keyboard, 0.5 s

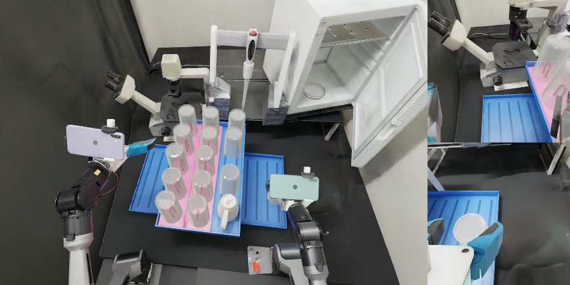R 250 853 375, 9 63 77, 99 1 -12, 93. L -286 656 468, 16 44 88, 98 0 -17, 116. Camera 993, -1 83 56, 100 1 0

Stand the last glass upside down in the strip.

R> d2 f4 w3 x74
